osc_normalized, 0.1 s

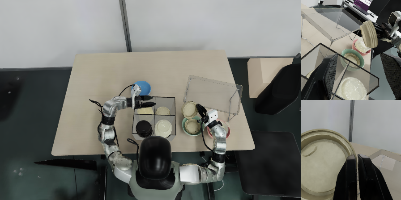R 338 -208 239, 84 54 7, 54 -84 6, 4. L 340 28 278, 23 -96 -18, -85 -29 45, 54. Camera -122 11 1078, 50 3 -86, 5 -100 -1

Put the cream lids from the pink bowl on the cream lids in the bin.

[0.013, 0.058, 0.033, 0.026, -0.055, 0.016, 1.00, -0.016, -0.041, -0.004, -0.016, 0.012, -0.029, -0.34]
